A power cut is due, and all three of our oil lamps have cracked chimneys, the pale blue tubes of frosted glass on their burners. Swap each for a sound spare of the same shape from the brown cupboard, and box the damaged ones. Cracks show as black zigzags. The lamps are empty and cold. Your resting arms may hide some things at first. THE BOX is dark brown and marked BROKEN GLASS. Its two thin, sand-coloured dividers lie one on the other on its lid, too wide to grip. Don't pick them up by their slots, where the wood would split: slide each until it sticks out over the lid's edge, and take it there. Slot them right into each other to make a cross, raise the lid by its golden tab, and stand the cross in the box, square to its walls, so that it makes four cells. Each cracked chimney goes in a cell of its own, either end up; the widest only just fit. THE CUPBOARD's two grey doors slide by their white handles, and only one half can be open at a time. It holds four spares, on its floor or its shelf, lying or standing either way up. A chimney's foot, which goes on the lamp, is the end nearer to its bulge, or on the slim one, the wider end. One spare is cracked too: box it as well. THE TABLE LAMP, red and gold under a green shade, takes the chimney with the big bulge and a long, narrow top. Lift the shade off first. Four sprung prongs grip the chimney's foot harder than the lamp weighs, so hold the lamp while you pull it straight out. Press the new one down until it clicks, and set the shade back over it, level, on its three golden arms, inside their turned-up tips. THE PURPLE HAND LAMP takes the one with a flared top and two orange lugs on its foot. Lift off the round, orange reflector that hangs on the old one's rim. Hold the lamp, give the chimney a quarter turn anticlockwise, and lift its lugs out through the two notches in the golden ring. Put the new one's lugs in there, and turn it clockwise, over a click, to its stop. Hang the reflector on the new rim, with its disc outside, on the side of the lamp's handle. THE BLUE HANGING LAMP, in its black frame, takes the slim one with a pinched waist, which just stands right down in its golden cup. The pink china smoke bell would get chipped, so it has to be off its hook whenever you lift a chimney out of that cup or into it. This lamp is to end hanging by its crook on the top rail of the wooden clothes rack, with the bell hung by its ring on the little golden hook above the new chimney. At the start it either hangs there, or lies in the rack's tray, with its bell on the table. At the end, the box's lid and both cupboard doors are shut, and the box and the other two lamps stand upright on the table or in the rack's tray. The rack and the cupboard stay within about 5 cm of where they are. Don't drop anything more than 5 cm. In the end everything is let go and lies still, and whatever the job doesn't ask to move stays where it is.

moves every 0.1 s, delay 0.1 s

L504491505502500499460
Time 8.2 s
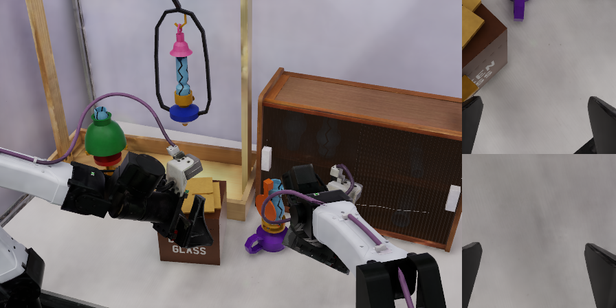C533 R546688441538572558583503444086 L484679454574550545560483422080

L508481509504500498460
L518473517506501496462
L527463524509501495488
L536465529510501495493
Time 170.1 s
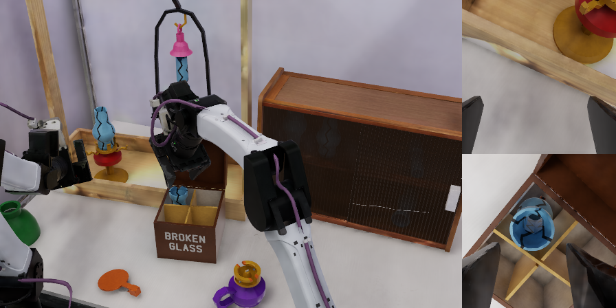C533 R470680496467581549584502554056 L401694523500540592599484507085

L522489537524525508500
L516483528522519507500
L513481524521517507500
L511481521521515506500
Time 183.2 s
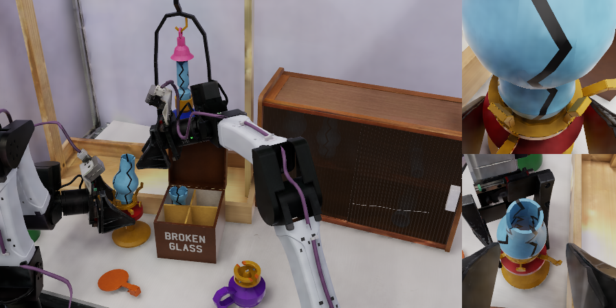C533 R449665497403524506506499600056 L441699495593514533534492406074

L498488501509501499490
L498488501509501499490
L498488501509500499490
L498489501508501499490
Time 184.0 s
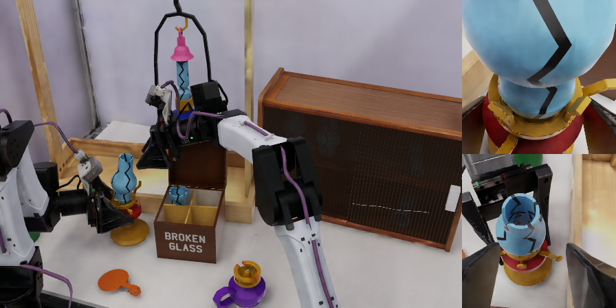C533 R449665497403525506506499600056 L440698495593512535536497407074

L502494499503502499490
L501496499
L501497499
hold
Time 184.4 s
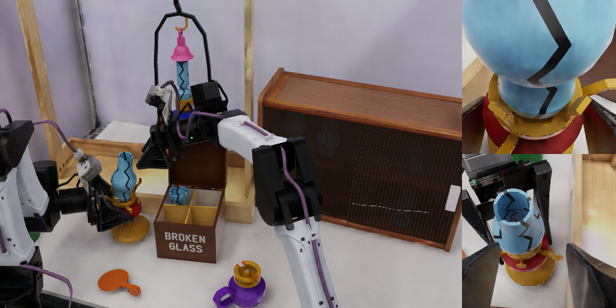C533 R449665497403525506506499600056 L441696495594510534534500406074

hold
hold
hold
hold
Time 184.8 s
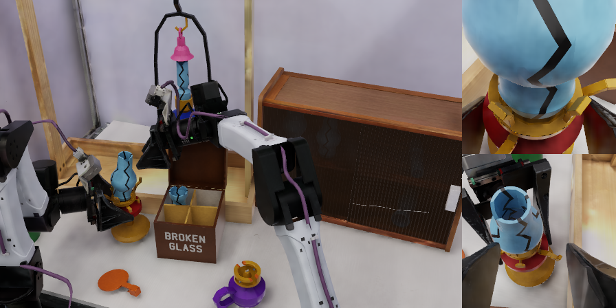C533 R449665497403525506506499600056 L441696495594510534534500406074

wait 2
L501505501496500502490
L501508502494500503490
L501511503492500504490
L500511506493499504490
R495502499500500501500 L500513505494498504490
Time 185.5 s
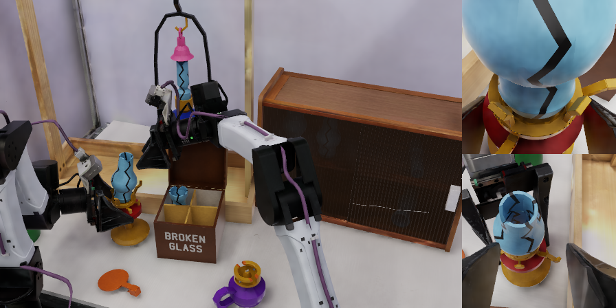C533 R449665497403525506506499600056 L440699495593514533534492406074

R491504498 L499514502494498504490
R487505499500500502500 L500514501495498503490
R485507500 L500514500495498503490
R486507499 L500514500495498503490
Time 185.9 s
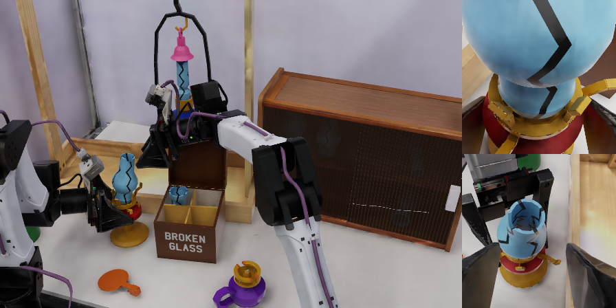C533 R448665498403524507507499600056 L440699495593515533535491407074

R485507497 L500514500495498503490
R486504498 L499514500495498503490
R486501499 L499514500495498503490
R485500499 L499514500495498503490
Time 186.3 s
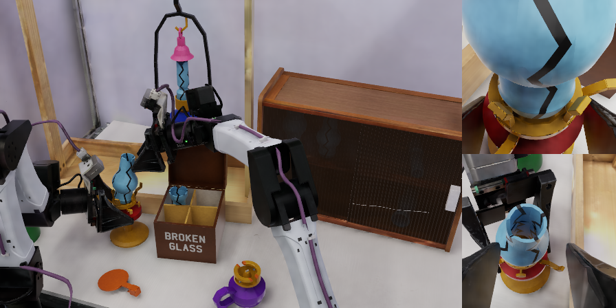C533 R445668497403524506506501600056 L440699495593515533535491407074

R484498500 L499514500495498503490
R485494500503500502500 L499513500495498502490
R488490501504500503500 L499513499494498502490
R491488501504500503500 L498512499493497502490
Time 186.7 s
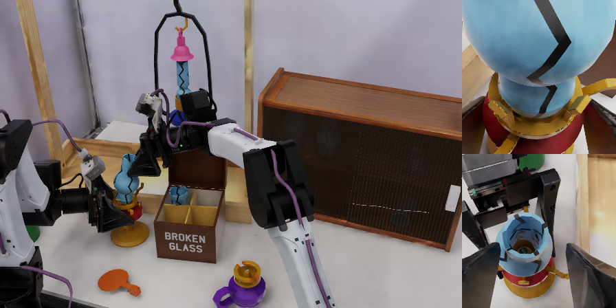C533 R443670497403525506506502600056 L441700495593516532533493406074

R493489501504500503500 L498512498493497502490
R494490500503500502500 L498512498493497501490
R494490500503500502500 L498512498493497501490
R495491500503500502500 L497512498493497501490
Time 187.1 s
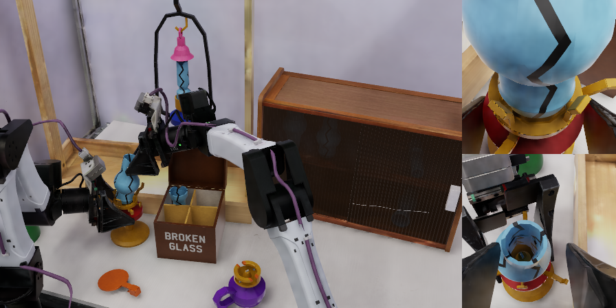C533 R442669497403524506507501600056 L441700495593516532533494406074

R496492499 L497512498493497501490
R498493500 L498512498493497501490
R500495500 L498512498493497501490
R501497500 L497512498493497501490
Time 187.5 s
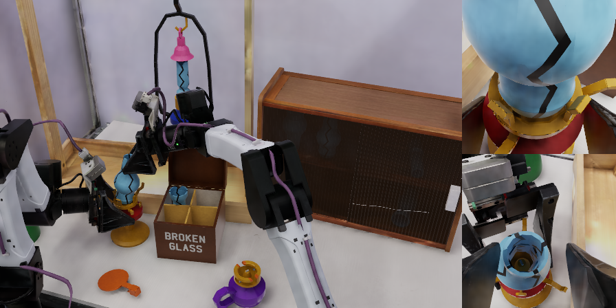C533 R441668498403522507507499600056 L441700496594516532533494406074

R501497499 L497512498492497501490
R501498499 L497512498492497501490
R501498499 L497512498492497501490
R501498499 L498511498493497501490
R501498499 L497511498493497501490
R501498499 L497511498493497501490
R501498499 L497512498493497501490
R501498499 L497512498493497501490
R501498499 L497512498493497501490
R501498499 L497512497492497501490
R501498499 L497512497492497501490
R501498499 L497512497492497501490
R501498499 L497512498493497501490
R501498499 L497511498493497501490
L497511498493497501490
R501499498 L497512497493497501490
R500500496 L497512498493497501490
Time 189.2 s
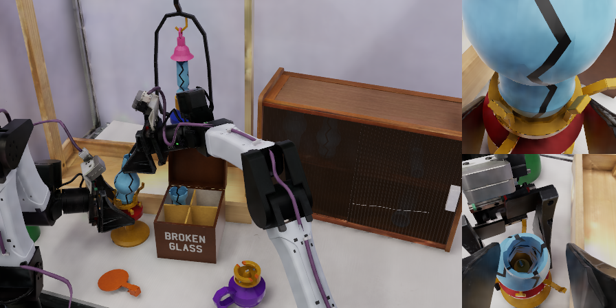C533 R441668497403522507507499600056 L441700496594515532533494406074

R500501496 L497512498493497501490
R499501496 L497512497492497501490
R498500498500500500460 L497512497492497501490
R498500498500500500460 L497512497492497501490
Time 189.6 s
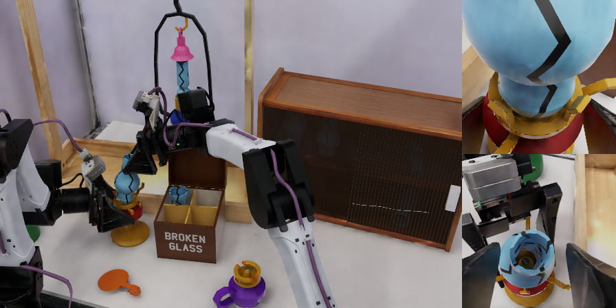C533 R441668496403523507507500600045 L441700496594515532533494406074

R497500499500500500460 L497512497493497501490
R498500499501500500466 L497511498493497501490
R498500499501500500466 L497511498493497501490
R498500499501500500466 L497512497493497501490
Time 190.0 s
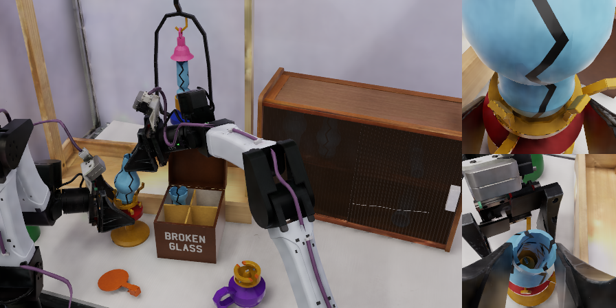C533 R441668496403523507507500600035 L441700496594515532533494406074

R498500499 L497512497493497501490
R498500500 L497512497493497501490
R498500500 L497512497492497501490
R498500500 L497512497492497501490
R498501500 L497512497492497501490
R498501500 L497512497493497501490
R498496500 L497511498493497501490
R499493500 L497511498493497501490
R499488500 L497512497493497501490
R499483500 L497512497493497501490
R499478499 L497512497493497501490
R500474500 L497512497492497501490
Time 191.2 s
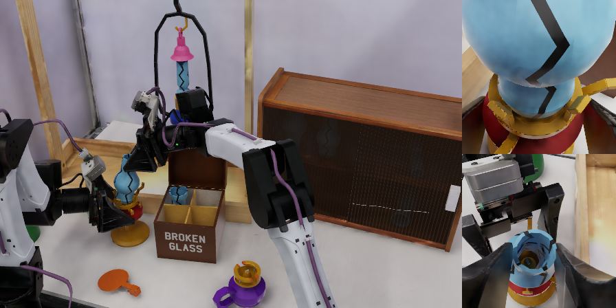C533 R441667495403524507508501600034 L441700496594515532533494406074

R501467502 L497512497492497501490
R501459503503499503490 L497512497492497501490
R502454503502498503490 L497512498493497501490
R503458501 L497511498493497501490
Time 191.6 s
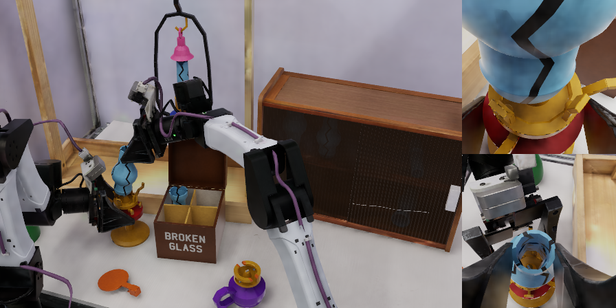C533 R440654496403522509508496600033 L441700496594515532533494406074

R503470499 L498508498495497501490
R503485500495498499490 L498506499496498501490
R502508501492498497490 L499503500498499500490
R501523503491498496490 L499500501499499500490
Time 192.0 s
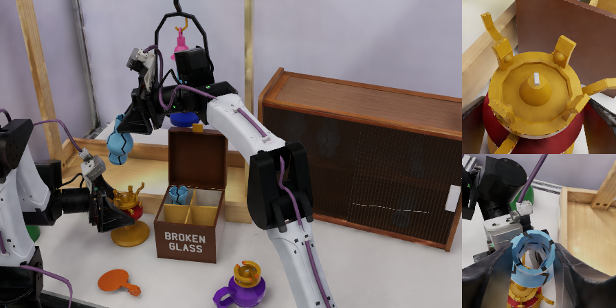C533 R441641495402519509508492599033 L441700496594515532533494406074

R506527504491501496490 L499500501499499500514
R512523506492504497490 L499501501499499500513
R518519507494507497490 L499500501499499500512
R525508507496511497490
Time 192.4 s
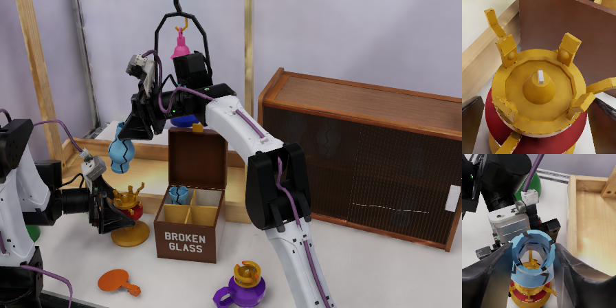C533 R442653494404527509510503599033 L440701496593517534535493407085

R532490508500515499490 L495497498
R538478508504518500490 L489495496
R547477512504522499490 L483493494
R552482516503525498490 L479490492503502499500
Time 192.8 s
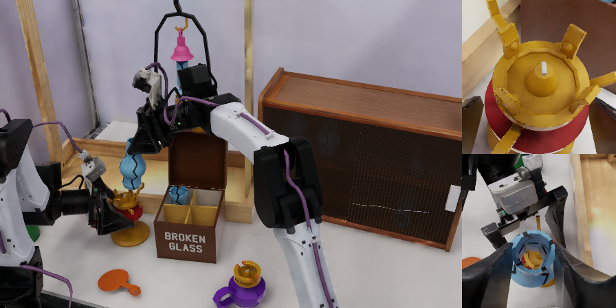C533 R450652492408531522524504597033 L437702496592519535537490408085

R554490518502527497490 L480488489504504498500
R554497518500528496490 L481488487504505498500
R554500518499529496490 L481490487503505498500
R555499518499529496490 L482490486503505498500
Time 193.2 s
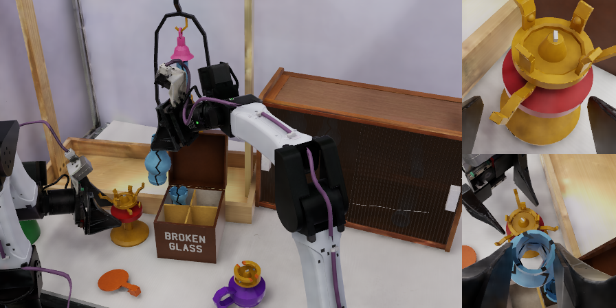C533 R463652492416537540544503590033 L430700495591519537539493408085

R555497517500529496490 L483491490504503498460
R555496517500528496490 L485491493504502498460
R548497516501525497490 L486492497504499499460
R542499515500522497490 L486491502505498500460
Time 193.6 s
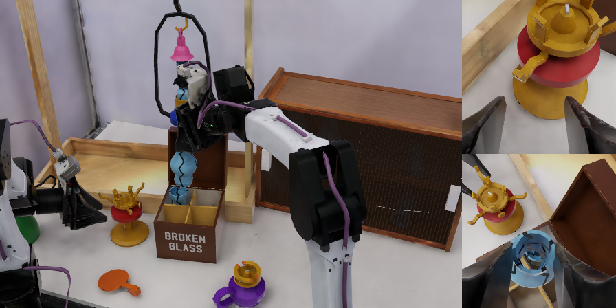C533 R477653493431542559566501575033 L423700495589521539541495409035

R532507513500516498490 L486491506504495501460
R523512513500512499490 L485491510504494502474
R517516511500508500490 L487495514502491503500
R513515512502506501490 L489498517500488504500
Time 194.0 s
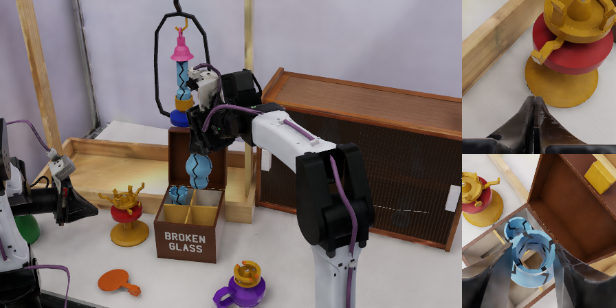C533 R481657493438546563572501570033 L420700497587523544546497411000

R510505512503504502490 L491502520498484505500
R509497513504504503490 L493507520496481506500
R509489513505504503490 L495511522495478506500
R509489513505503503490 L494511525495476507500
